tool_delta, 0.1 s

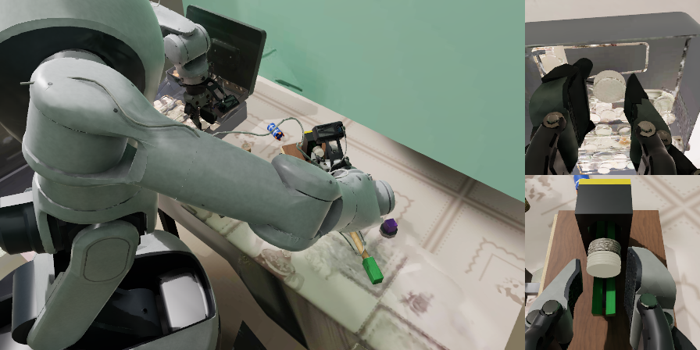R 146 735 737, -26 34 90, 96 0 28, 33. L -176 770 904, 6 100 -6, -65 0 -76, 23. Camera 844, 0 74 67, 100 0 0

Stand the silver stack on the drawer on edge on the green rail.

R500500500500500500502 L544509482500501513486
